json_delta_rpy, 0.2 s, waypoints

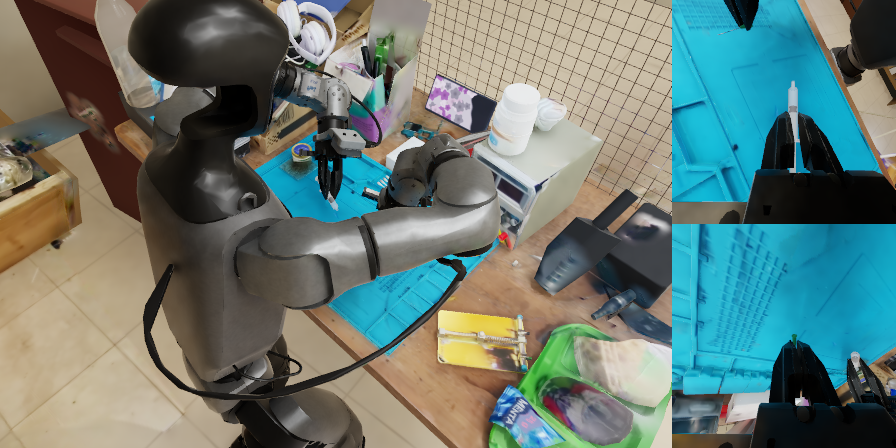R 251 -16 42, -2 28 -96, -59 77 24, 3. L 234 109 44, -46 -57 -68, -89 32 34, 9. Camera -145 -408 688, 40 53 -75, 79 -61 0

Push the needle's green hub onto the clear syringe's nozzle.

{"right": {"position": {"x": 7.8, "y": 1.8, "z": 6.1}, "rotation": {"roll": 5.1, "pitch": 1.6, "yaw": -11.0}, "grip": 0.00}, "left": {"position": {"x": 7.3, "y": -8.8, "z": 5.8}, "rotation": {"roll": 0.5, "pitch": 3.1, "yaw": 7.1}, "grip": 0.00}}
